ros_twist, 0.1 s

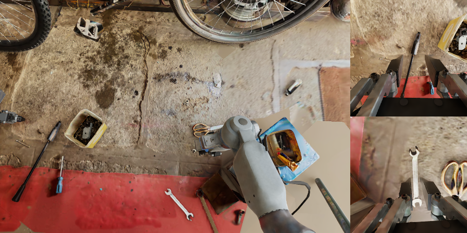R 444 -301 42, -5 19 -98, 97 24 0, 17. L 494 366 224, 14 -6 -99, -11 -99 5, 36. Camera 322 -163 1028, 25 -1 -97, 4 -100 2

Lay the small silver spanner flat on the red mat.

right_twist: {linear: {x: 0.000, y: 0.007, z: -0.009}, angular: {x: 0.00, y: 0.00, z: 0.00}}
right_gripper: {position: 0.000}
left_twist: {linear: {x: 0.000, y: 0.000, z: 0.000}, angular: {x: 0.00, y: 0.00, z: 0.00}}
left_gripper: {position: 0.036}
